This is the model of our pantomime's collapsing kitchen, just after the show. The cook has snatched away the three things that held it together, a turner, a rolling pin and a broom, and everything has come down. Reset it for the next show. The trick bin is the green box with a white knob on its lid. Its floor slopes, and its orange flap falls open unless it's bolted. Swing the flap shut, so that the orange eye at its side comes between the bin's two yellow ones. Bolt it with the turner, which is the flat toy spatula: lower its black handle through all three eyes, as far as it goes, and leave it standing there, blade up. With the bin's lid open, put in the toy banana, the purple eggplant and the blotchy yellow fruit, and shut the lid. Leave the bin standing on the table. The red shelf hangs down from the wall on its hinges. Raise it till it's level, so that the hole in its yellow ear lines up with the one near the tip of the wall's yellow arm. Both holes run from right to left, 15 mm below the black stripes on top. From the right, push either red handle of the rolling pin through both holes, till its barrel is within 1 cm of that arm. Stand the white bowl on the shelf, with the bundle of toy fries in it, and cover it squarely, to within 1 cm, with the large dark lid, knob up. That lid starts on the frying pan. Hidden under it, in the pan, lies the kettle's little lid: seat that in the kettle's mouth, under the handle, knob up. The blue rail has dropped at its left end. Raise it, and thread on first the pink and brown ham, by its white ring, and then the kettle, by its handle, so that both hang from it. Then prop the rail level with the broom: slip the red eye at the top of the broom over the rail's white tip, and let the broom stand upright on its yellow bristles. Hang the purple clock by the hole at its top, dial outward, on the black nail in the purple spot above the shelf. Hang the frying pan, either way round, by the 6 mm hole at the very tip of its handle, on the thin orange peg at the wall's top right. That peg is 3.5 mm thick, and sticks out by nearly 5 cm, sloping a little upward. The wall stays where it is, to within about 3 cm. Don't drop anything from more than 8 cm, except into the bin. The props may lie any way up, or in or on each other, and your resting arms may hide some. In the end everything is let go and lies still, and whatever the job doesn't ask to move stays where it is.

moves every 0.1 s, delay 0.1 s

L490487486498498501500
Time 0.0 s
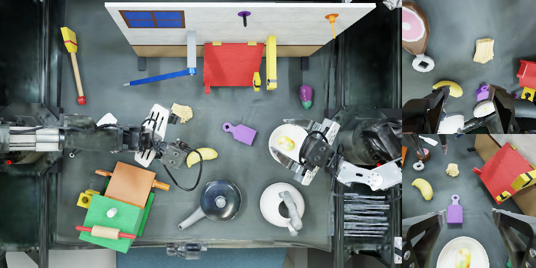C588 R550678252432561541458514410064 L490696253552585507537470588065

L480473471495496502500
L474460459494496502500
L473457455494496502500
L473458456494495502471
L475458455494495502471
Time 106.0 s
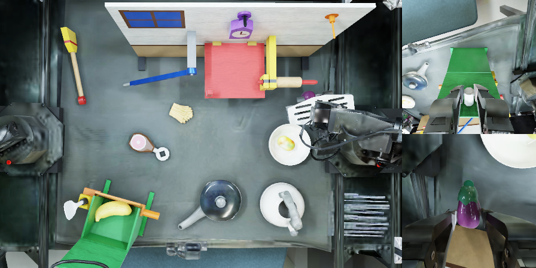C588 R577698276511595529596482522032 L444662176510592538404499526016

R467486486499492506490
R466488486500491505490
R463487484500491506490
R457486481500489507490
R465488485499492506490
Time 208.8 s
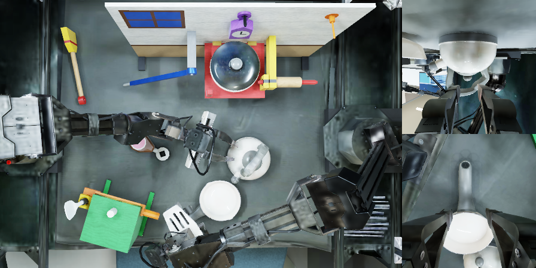C588 R503705196513599509555500416046 L530692240593518467533501594028

R494494492500498501500
R494493492
R496492493
R498490495
R498488496
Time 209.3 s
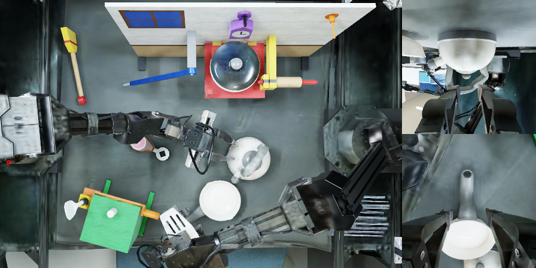C588 R502708194515598510556500417046 L530691240593518467533501594028

R499488496
R499488496
R499488496
R499489497
R499490498
R498491499
R499492499
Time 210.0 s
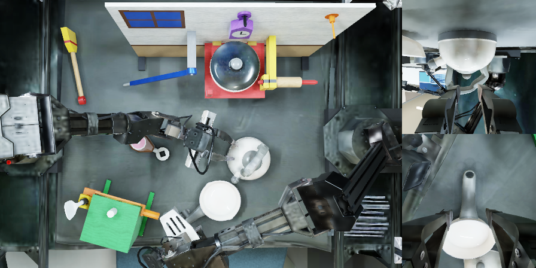C588 R502706193514599510556501417046 L530691240593517467533501594028

R499495500
R499497500
hold
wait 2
R500509500
R501517501499500501500
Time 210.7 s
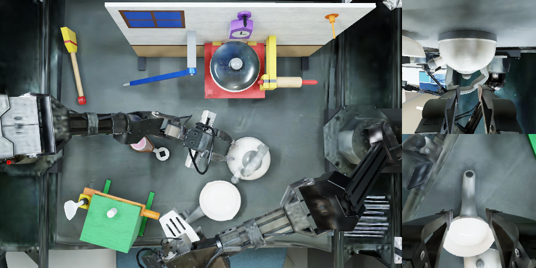C588 R501705193512599509556501417046 L530691240593517467533501594028

R502523501500500501500
R503517502
R504515502500500500500
R504515502
R504515501500500500500
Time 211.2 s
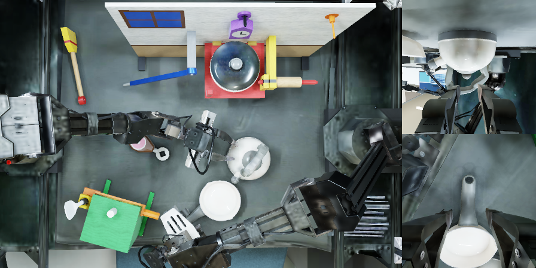C588 R501711193510599509557501418046 L530691240593517467533501594028

R504514501
R504514502500500500500
R504513501
R504512502
R504510502
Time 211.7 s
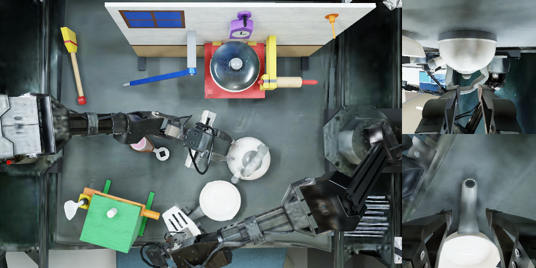C588 R501715193509599508557502418046 L530691240593517467533501594028

R504507502
R504506502
R503505502
R503505501
R504505501
R503505501
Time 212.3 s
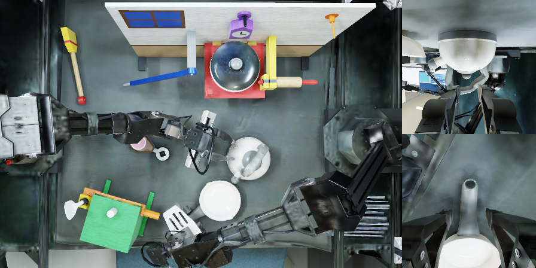C588 R502716194509599508557501418046 L530691240593517467533501594028

R502503500
R501502500
hold
hold
R500501500500500501460
R501501500500500500460
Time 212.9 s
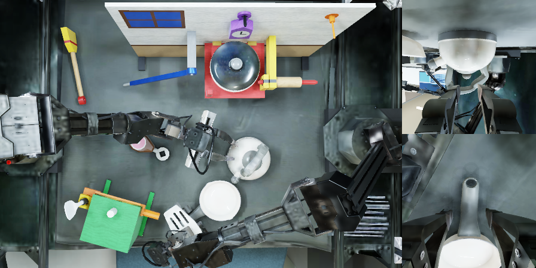C588 R502717194509599508557502418033 L530691240593517467533501594028

R500500501500501500468
R500499500500500500476
R500499500500500500476
R499498500500500501476
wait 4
R499484500 L493500500501502503500
R500470499 L486501500501504506500
R500465499 L485501503501504507500
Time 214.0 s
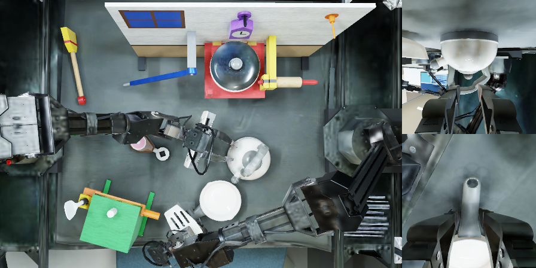C588 R503715194509599509557502418025 L528692239592519465535501594028

R498459498501502503490 L485502505501503508500
R499457499503504505490 L485503505502504509500
R499454499504505506490 L483503504502504509500
R499468499503503505490 L489503504502503506500
R503471507505506507490 L487503504502503507500
